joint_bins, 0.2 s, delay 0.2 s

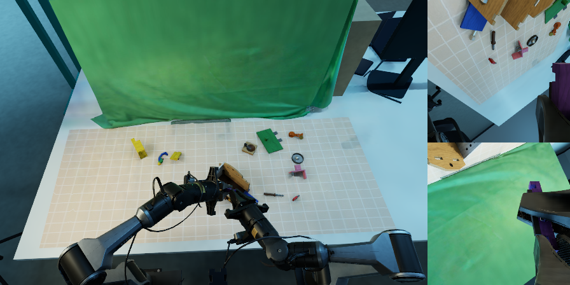R joints 85 69 -42 -85 54 -45, 204 -23 272, 85 44 -29, -27 84 47, 11. L joints -50 75 -59 -20 30 -104, 239 -2 238, 36 -67 -65, 83 -9 55, 9. Camera -112 33 1027, 56 0 -83, -2 -100 -2

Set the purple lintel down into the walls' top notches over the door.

128 128 128 128 128 128 58 129 128 128 128 128 129 0
